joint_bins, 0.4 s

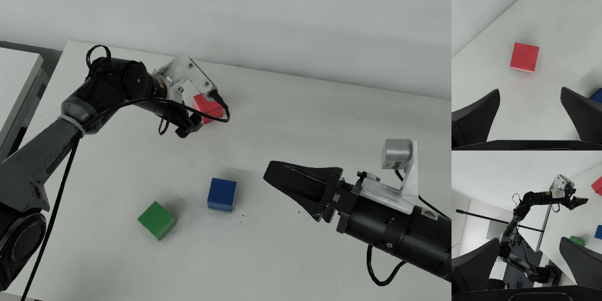R joints 8 76 -61 84 62 -27, 285 -57 351, 30 93 -20, 26 -28 -92, 88. L joints -13 120 -99 -15 51 33, 488 146 102, 34 -24 -91, -64 -76 -4, 88. Camera 135 -16 750, 40 8 -91, 20 -98 0

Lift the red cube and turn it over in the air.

128 128 128 128 128 128 254 138 146 104 108 141 165 254
